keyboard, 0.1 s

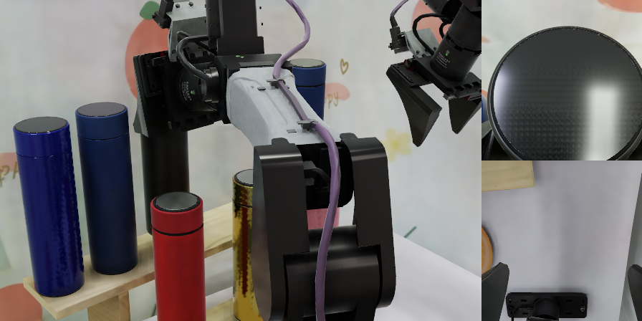R 303 325 961, -26 89 37, 81 -1 58, 87. L -108 266 838, -63 24 74, 76 -1 65, 64. Camera 631, 0 36 93, 100 0 0

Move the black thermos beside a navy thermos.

L> a2 f3 s1 x41
